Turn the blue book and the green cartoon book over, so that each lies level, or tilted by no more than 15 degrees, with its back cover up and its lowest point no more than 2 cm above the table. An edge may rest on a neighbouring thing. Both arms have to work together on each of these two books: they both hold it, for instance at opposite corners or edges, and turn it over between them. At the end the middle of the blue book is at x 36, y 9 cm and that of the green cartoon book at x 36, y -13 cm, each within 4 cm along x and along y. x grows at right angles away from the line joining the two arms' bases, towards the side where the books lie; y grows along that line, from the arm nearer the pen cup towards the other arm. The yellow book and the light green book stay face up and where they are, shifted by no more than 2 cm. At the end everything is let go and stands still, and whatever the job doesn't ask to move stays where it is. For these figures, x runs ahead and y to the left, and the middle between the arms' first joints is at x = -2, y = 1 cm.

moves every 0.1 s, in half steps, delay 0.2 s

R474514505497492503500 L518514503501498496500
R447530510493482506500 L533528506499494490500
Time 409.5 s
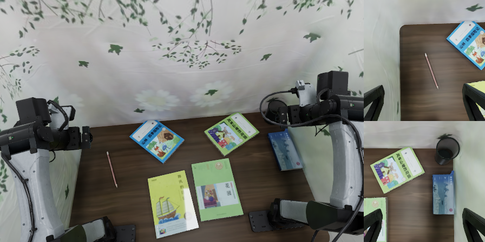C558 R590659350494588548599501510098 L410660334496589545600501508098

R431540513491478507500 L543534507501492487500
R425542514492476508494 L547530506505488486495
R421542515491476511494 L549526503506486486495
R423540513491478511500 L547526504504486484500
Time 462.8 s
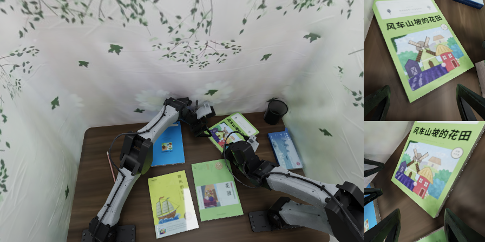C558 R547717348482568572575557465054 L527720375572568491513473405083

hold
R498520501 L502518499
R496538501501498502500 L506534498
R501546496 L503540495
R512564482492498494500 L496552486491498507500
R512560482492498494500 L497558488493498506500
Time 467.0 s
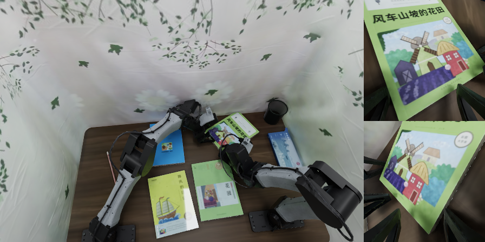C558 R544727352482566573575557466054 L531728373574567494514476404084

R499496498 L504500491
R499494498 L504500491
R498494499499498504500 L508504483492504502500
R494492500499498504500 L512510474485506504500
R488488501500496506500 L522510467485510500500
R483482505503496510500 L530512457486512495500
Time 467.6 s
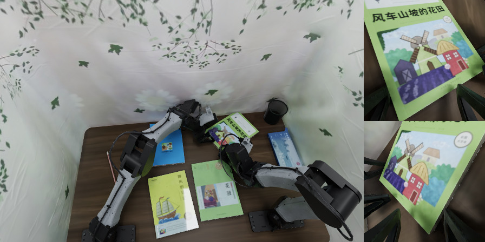C558 R544727352482566573575557466054 L531728372573568493514475404084

R479476508505494511500 L537510446485516492500
R476472511505494511500 L541508439485518490500
R474468511506494513500 L546506433484520488500
R474468511506494513500 L546506433484520488500
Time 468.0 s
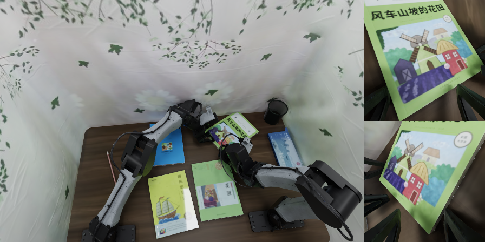C558 R544727352482566572575557467054 L531728372572569492515473405084

R471464514508494514500 L549502429482520488500
R469460517508494514500 L554500423482522486500
R467458517509494516500 L557496420481524484500
R466454520511494516500 L560494417481526484500
R465450522511494518500 L563490412481526482500
R465450522511494518500 L563490412481526482500
R467450522511494518500 L563490412481526482500
R465450522511494518500 L563490412481526482500
R465450522511494518500 L563490412483526482500
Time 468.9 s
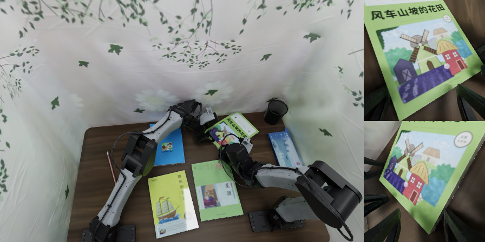C558 R544727352482566572575557467054 L531728372572569492515473405084

R465450522511494518500 L563490412483526482500
R465450522511494518500 L563492410481526482500
R465450522511494518500 L561492411481526482500
R465450522511494518500 L563492410481526482500
R465450522511494518500 L563492410481526482500
R461418540518496522500 L561466421486526479500
R457386555526498528500 L562442431491526474500
R460368557525494532500 L566424430488524478500
R462350558523492537500 L567404428484522486500
R465334553522484544500 L564386422479516491500
R464322551521476546500 L561380419478510496500
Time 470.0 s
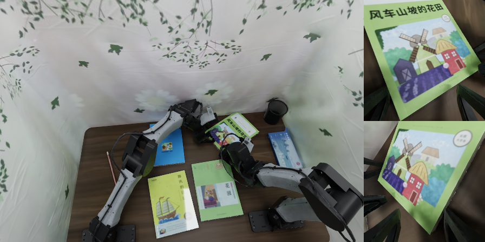C558 R545727351480569569574557464054 L531726371570570489515470406084

R461330546524468541500 L556396416479506491500
R453340542527462536500 L555416421482504486500
R449350535527456532500 L547424415480502487500
R448350531529454529500 L547402413483502484500
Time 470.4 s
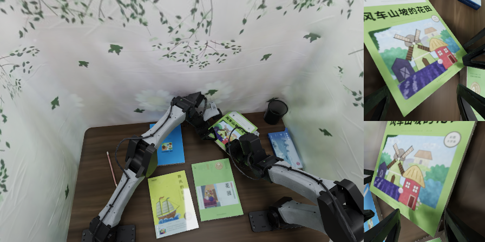C558 R549720351471573562569561461054 L531717367564576486523464410084

R447358535533462528500 L554386423492506477500
R446366538536470525500 L556388433496512472500
R448376539535476523500 L562398437498516469500
R450380538535480522500 L563404435497520468500
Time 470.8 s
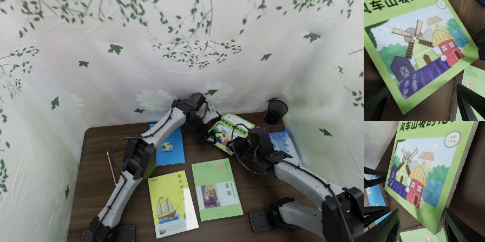C558 R549715350460574554570563466054 L529718364560579486534460415084

R452382538535484522500 L563404435497522468500
R452382538535484522500 L563404435497522468500
R452382538535486522500 L565402434497522468500
R452382538535486522500 L563402435497522468500
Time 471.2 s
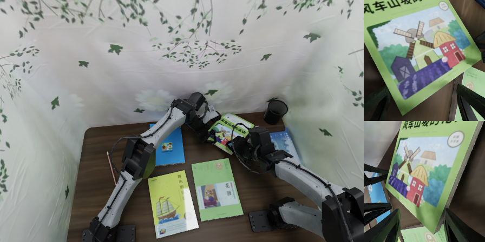C558 R549715350458573554570564468054 L529718364559579487536459416084

R459410532531478521500 L568408430501518465500
R465436524526470518500 L570416423505512464500
R471462516519462518500 L570418414506508463500
R474490505514458513500 L570416406503506466500
R472494504516452514500 L571418404501502466500
R469484508523448516500 L570424406501498465500
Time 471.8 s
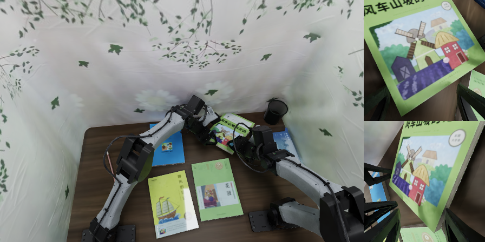C558 R551717350454573551571564472054 L530721364563578496540463416084

R465472518526448520500 L563434412497496468500
R465468522528448519500 L559442411495496472500
R473468522525464514500 L534460451495496481500
R482476517521478507500 L514476490495494489500
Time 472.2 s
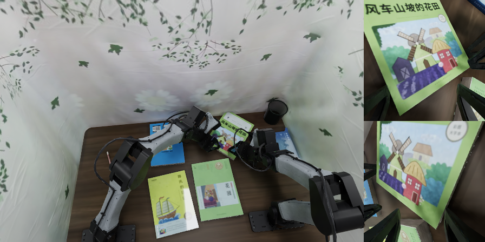C558 R553725347446574540574564480054 L532723360566575509549466420084

R497476518516488504500 L498478509491496496500
R511482518509494502500 L482486524485494506500
R504486515504494501500 L484492525475498509500
R500488515500496500500 L493498527473502507500
